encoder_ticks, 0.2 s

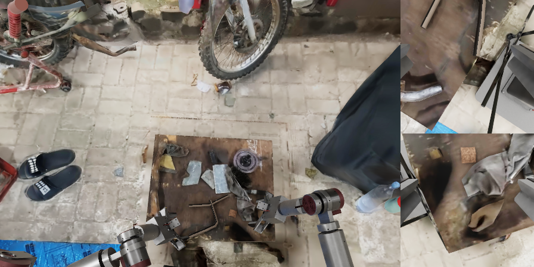R joints 116 -83 -90 -77 29 90 -54, 352 -186 137, 11 35 -93, 95 -32 -1, 82. L joints 79 103 -44 -92 3 80 -6, 283 89 154, 26 -36 -90, -84 -54 -3, 83. Camera 48 2 1450, 43 3 -90, 6 -100 0
3366,1101,1019,1168,2374,3068,1436,82,2945,3217,1550,996,2082,2955,1977,83

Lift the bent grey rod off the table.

3410,1072,987,1282,2372,2998,1385,82,2831,3252,1591,1149,1985,2914,1978,83
